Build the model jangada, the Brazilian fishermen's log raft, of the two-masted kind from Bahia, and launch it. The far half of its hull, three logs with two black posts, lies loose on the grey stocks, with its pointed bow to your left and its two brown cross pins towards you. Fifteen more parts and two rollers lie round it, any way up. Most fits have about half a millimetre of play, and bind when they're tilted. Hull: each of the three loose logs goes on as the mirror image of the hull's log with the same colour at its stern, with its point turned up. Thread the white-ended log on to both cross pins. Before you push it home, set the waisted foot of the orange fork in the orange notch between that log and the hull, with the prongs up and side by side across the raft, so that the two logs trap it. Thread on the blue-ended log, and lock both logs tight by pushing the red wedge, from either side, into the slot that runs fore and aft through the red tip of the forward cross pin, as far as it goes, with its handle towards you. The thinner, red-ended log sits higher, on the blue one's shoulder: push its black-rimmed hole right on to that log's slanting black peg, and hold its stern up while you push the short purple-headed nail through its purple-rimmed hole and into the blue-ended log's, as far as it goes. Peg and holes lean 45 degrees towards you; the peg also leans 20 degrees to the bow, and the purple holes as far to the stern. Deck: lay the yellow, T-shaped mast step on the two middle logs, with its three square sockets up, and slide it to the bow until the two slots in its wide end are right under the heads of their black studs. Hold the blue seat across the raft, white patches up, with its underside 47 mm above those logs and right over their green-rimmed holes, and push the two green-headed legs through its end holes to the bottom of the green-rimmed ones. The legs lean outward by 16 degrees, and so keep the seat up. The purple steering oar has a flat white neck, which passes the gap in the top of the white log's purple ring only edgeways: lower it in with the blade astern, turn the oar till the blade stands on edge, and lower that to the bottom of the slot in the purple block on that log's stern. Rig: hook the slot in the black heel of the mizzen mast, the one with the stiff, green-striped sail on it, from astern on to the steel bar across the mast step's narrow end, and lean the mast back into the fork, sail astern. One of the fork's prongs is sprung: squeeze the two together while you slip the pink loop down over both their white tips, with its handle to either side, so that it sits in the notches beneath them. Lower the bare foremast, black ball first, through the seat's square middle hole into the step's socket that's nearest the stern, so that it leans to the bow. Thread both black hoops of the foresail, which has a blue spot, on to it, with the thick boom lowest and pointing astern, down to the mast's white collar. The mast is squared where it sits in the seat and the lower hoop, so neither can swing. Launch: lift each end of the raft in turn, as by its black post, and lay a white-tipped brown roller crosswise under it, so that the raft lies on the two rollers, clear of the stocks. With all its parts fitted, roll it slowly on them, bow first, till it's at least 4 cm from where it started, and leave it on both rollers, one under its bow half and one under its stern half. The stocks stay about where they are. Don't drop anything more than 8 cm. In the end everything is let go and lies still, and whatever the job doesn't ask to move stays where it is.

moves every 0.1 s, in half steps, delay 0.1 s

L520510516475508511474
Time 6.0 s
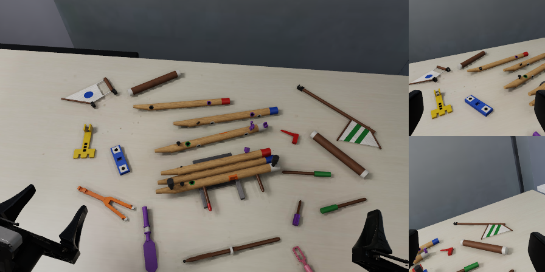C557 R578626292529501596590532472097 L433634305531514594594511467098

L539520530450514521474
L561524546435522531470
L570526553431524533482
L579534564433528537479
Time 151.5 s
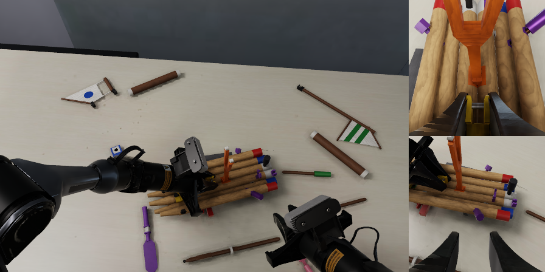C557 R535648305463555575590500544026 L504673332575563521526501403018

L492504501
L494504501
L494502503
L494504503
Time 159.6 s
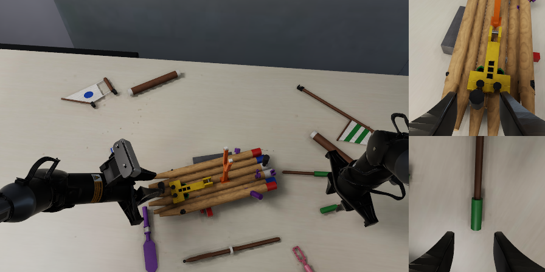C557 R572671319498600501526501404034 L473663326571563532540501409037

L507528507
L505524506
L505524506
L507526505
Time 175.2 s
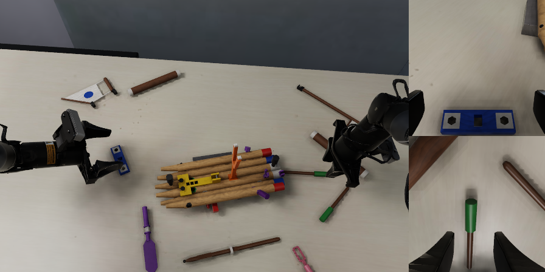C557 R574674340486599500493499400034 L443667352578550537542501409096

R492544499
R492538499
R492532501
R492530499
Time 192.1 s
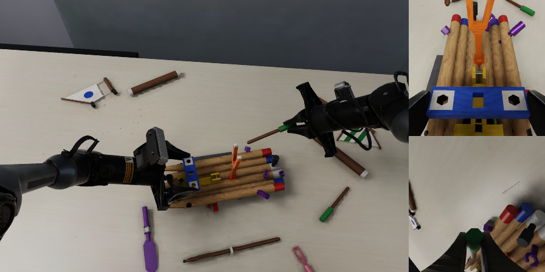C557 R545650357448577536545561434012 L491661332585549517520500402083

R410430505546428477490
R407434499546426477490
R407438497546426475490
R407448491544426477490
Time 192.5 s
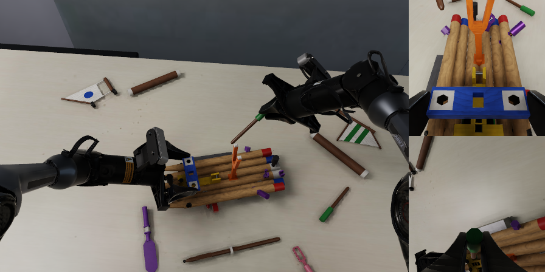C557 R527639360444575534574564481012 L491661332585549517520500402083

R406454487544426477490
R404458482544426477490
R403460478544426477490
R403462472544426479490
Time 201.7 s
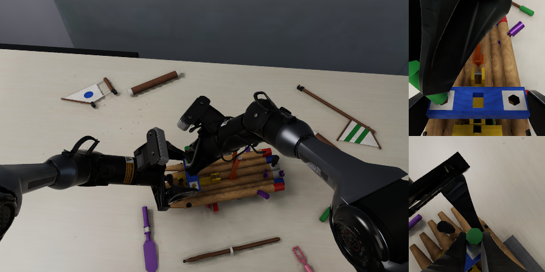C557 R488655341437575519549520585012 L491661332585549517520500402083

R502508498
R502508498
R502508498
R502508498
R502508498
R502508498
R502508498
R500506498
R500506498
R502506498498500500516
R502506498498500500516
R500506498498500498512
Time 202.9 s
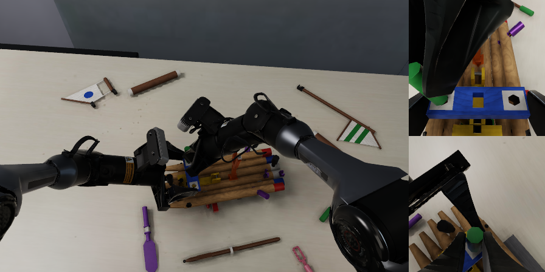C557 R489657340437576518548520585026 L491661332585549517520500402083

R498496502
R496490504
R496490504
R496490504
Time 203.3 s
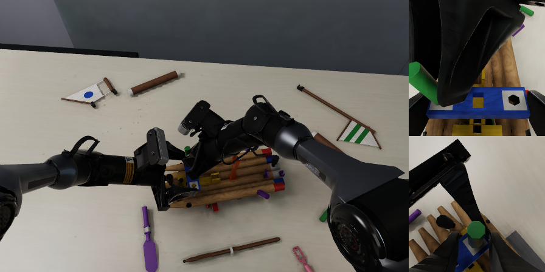C557 R489657340437576518549521585026 L491661332585549517520500402083

R498492502
R498494502
R500496500
hold
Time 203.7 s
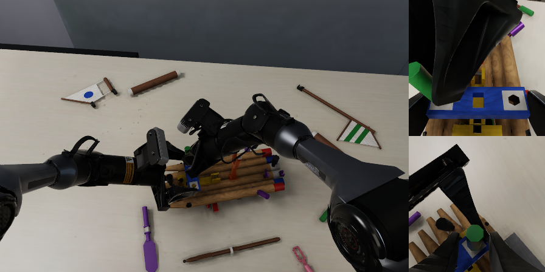C557 R488657340437576518549520585026 L491661332585549517520500402083

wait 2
R502484500500500504500
R504470502501500508500
R513432505504502516500
R521402508506506521500
R552394499511534525500
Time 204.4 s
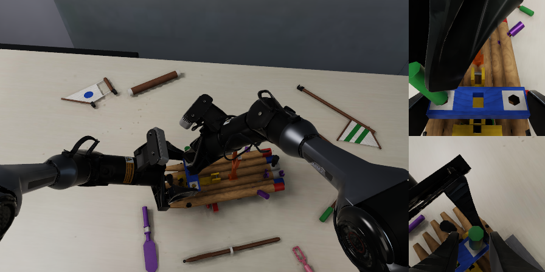C557 R490649341433572520549522584026 L491661332585549517520500402083

R579402490511560525500
R600432480508580523500
R611454481506588523500
R616476476506588521505
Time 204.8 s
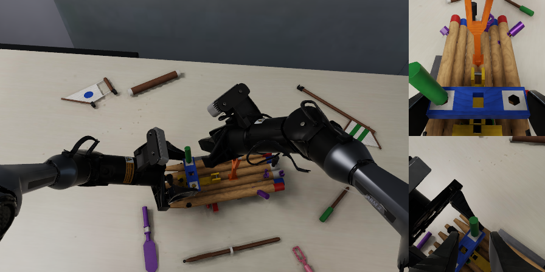C557 R503635337437562547572524565026 L491661332585549517520500402083

R618486474506586521505
R624500473506588519505
R626510469506588519500
R633524464506588518500
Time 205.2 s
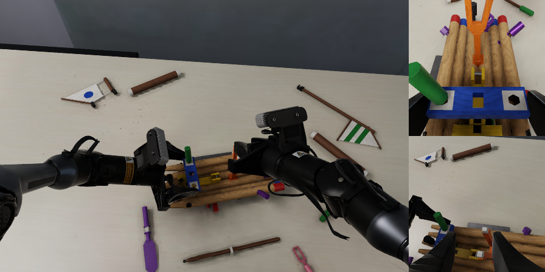C557 R520633333457554572590531531032 L491661332585549517520500402083

R639532462506588516500
R645544459505588510500
R648552455505588506500
R648566453499586492500
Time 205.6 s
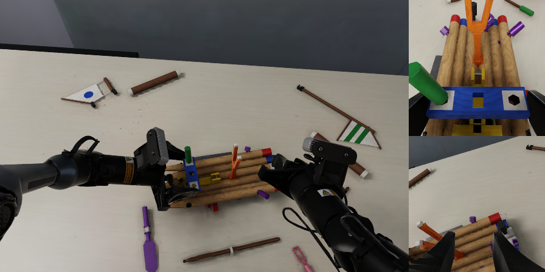C557 R544640326497550586591538482033 L491661332585549517520500402083

R646576451494586481500
R632590453484576461500
R618602454475570450500
R576612458471552453500
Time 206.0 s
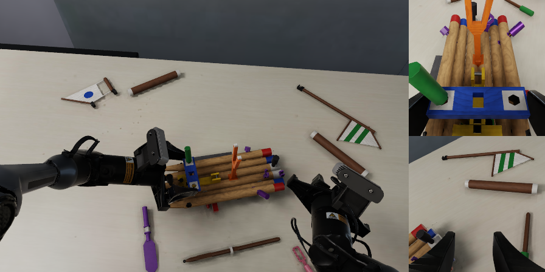C557 R563651320535552578580526446033 L491661332585549517520500402083

R538616462470538461500
R514576477484522478500
R509536487493510489500
R512506495499506494500
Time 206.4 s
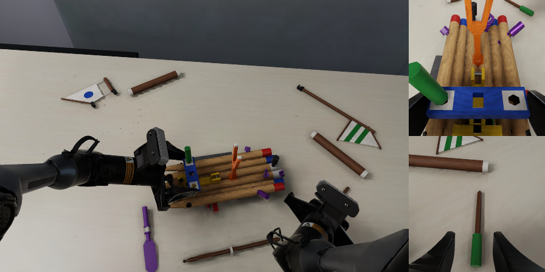C557 R569668315558554561572502430033 L491661332585549517520500402083

R512500497501504494500
R512498497499502494500
R512498497499502494500
R508500497
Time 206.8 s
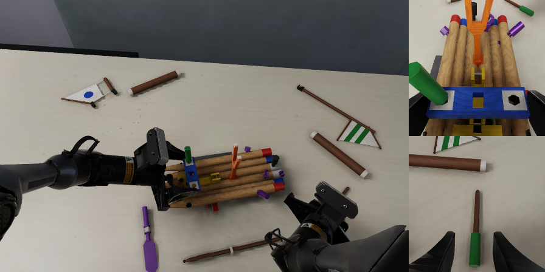C557 R569668315559554561571502430033 L491661332585549517520500402083

R508500497
R506500497
R504500498
R502500498
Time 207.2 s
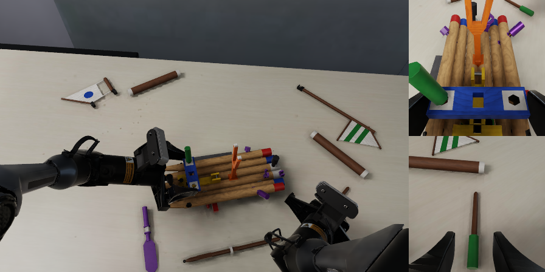C557 R570668314560553560571500429033 L491661332585549517520500402083

R502502498
R502502498
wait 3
R498504500
R492510503498496502500
R492524505
R492538505
R492546505500496502500
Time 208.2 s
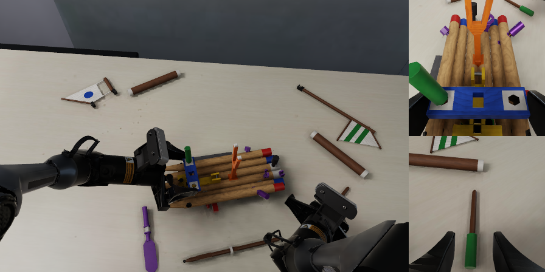C557 R570671314560553560571499430033 L491661332585549517520500402083

R492546505502498502500
R490534505
R490528505
R491522507
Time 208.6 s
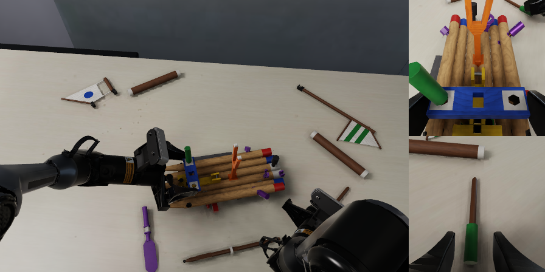C557 R570677314561553560570499429033 L491661332585549517520500402083

R491520507
R489518507
R489516507
R489514507
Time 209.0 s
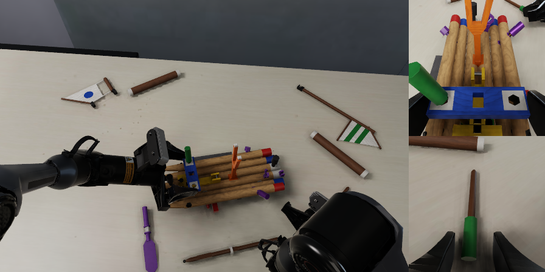C557 R571681314561553559570499429033 L491661332585549517520500402083

R490508505
R492502505502500502500
R492500505
R492500505
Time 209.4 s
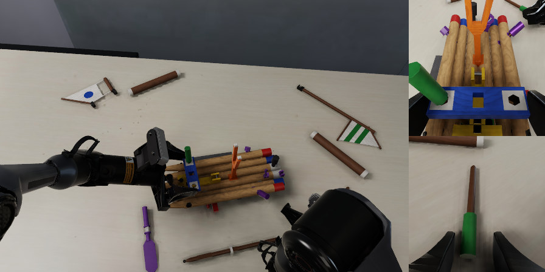C557 R571682314561553559570499429033 L491661332585549517520500402083

R492500505
R492500505
R492500505
R494500503
R494500503502498500467
R496500502502498500467
R498500502502500500482
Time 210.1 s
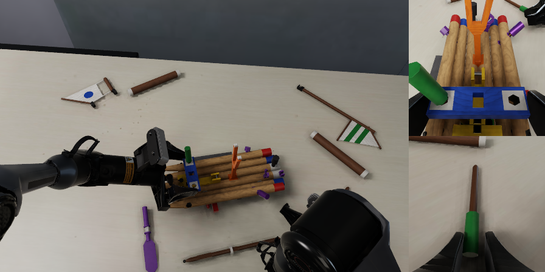C557 R570682314560552560571499429012 L491661332585549517520500402083

R498498502500500502489
R498498502500500500489
R500500500500500500489
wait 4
R508478479503494508490
R516456456504486518490
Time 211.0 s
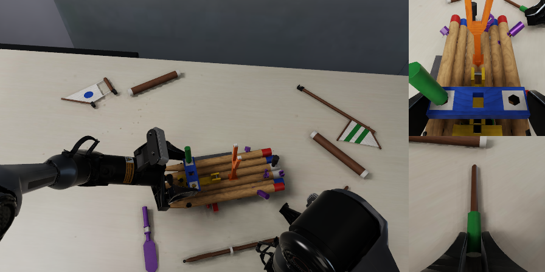C557 R570682314560552561571500429012 L491661332585549517520500402083

R505438453516490539490
R488436463524494558490
R464444482529500573490
R451452493528502580490
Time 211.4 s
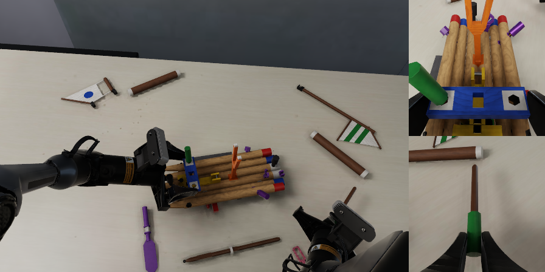C557 R570671309545556569571524434012 L491661332585549517520500402083

R442458500526502582490
R434458503525502584490
R424452506519500587490
R418446508515500587490
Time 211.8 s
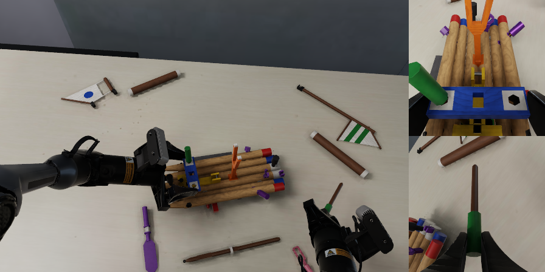C557 R561662309520559578547564440012 L491661332585549517520500402083

R406442509509496586490
R397436512503494588490
R381430512491490587490
R370424511479486587490
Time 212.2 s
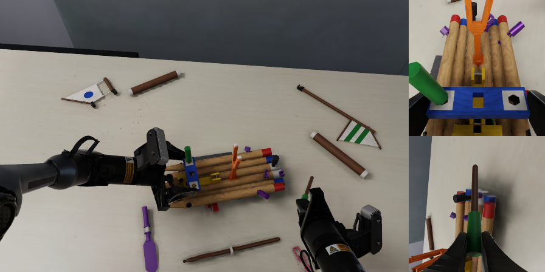C557 R544651312487557581504582443012 L491661332585549517520500402083

R358420510464482578490
R352418507453478573490
R350424505444476558490
R354434503434476545490
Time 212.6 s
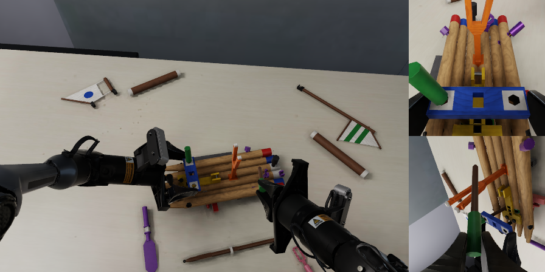C557 R522637314457558569479569430012 L491661332585549517520500402083

R365450499430478523490
R375462496431480509490
R407496499445486493490
R436528500456492484490
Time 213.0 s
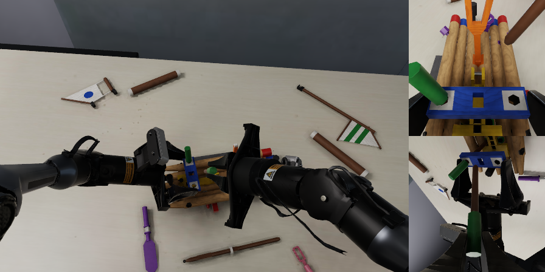C557 R500628316441570541480536409012 L491661332585549517520500402083

R468534497474496484490
R487524495485498491490
R499510494493498495490
R499504494
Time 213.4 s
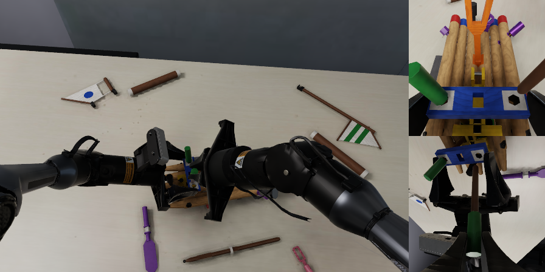C557 R494632317445578530483525405012 L491661332585549517520500402083

R499504494
R499504494
R499504494
R500502496
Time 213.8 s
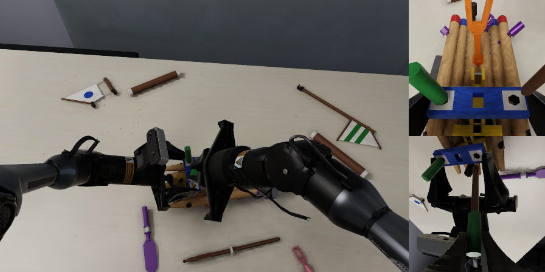C557 R494632316445579529484524404012 L491661332585549517520500402083

hold
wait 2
R500506502
R503512506
R503516508502502500490
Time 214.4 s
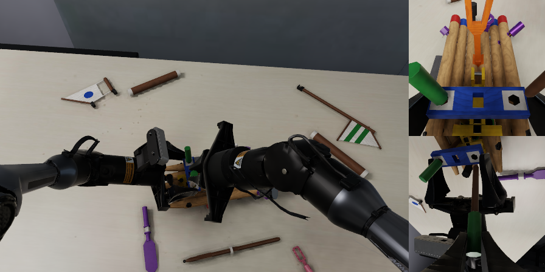C557 R494632316446579528485523404012 L491661332585549517520500402083

R505518510
R505512508
R503508506
R503504506
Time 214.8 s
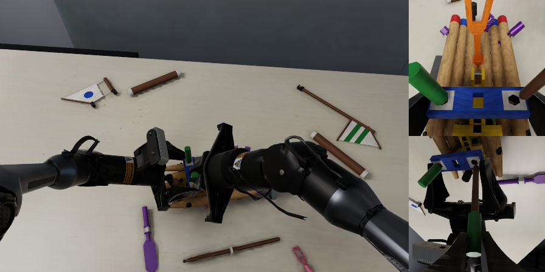C557 R494634316447580528485524404012 L491661332585549517520500402083

R502502504
R502502504
R502502504
R502502504
